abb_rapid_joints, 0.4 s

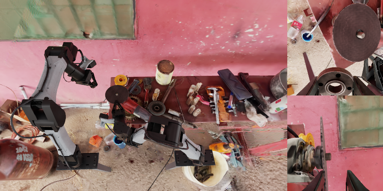R joints 74 128 58 69 61 -85, 277 106 115, 98 21 -1, 2 -7 100, 26. L joints -3 110 111 -90 25 16, 355 224 201, -1 -42 -91, -32 -86 40, 38. Camera -90 -17 914, 46 -3 -89, -3 -100 2
T_ROB_R: MoveAbsJ [73.5,127.9,57.8,68.9,61.2,-84.8], vmax, fine, tool0;
T_ROB_R: g_MoveTo 26.1;
T_ROB_L: MoveAbsJ [-2.6,110.0,110.5,-89.6,24.9,16.1], vmax, fine, tool0;
T_ROB_L: g_MoveTo 38.3;

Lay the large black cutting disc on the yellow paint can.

T_ROB_R: MoveAbsJ [73.1,130.9,58.4,68.8,59.9,-85.5], vmax, fine, tool0;
T_ROB_R: g_MoveTo 21.7;
T_ROB_L: g_MoveTo 0.0;
